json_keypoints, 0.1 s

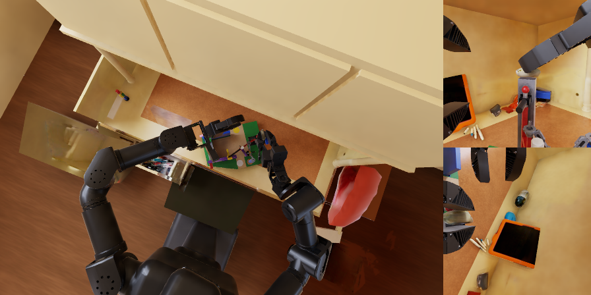R 625 -58 236, 72 47 -51, 54 -84 0, 22. L 652 49 221, 69 -71 -14, -9 11 -99, 70. Camera 413 46 1126, 11 4 -99, 38 -93 0
{"right": {"points": [538.1, -114.6, 296.7, 613.8, -41.0, 236.0, 636.2, -75.9, 235.8]}, "left": {"points": [569.7, 133.9, 237.7, 648.2, 53.6, 176.1, 656.4, 43.6, 264.9]}}

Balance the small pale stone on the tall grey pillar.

{"right": {"points": [538.1, -114.6, 294.6, 619.6, -49.9, 234.0, 630.4, -66.7, 233.9]}, "left": {"points": [569.7, 133.8, 237.8, 648.2, 53.5, 176.0, 656.4, 43.5, 265.4]}}
